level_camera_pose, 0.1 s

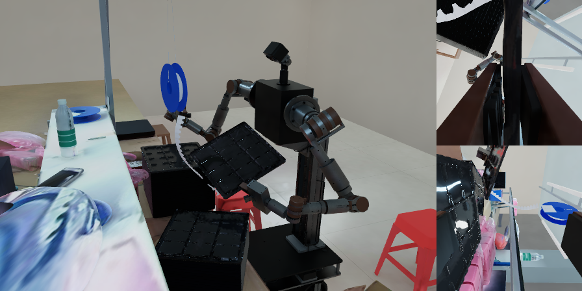R -196 626 2172, 32 0 -95, 2 -100 1, 71. L 114 762 1549, -65 -12 75, -27 -89 -37, 10. Camera 1774, 0 34 94, 100 0 0
R451656793532500405502400501071 L528690637435488575473411463010

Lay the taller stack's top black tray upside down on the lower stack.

R451656793532500405501400501072 L524692624427492567483406470000
